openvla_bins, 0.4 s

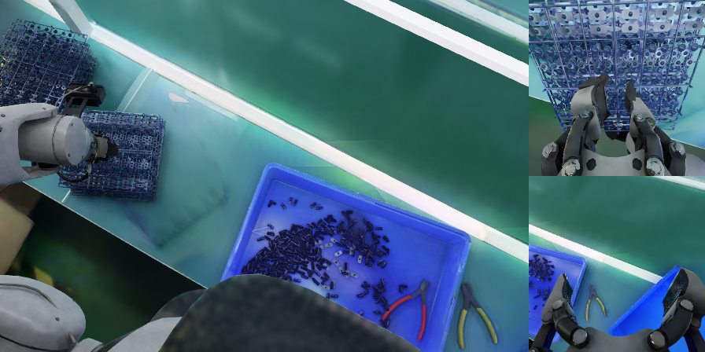R 555 162 659, 8 -65 76, 99 11 -1, 121. L -333 -56 928, 2 1 100, 100 8 -2, 18. Camera 977, 0 -25 -97

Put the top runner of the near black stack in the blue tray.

128 128 128 128 128 128 255 128 127 129 128 128 127 0
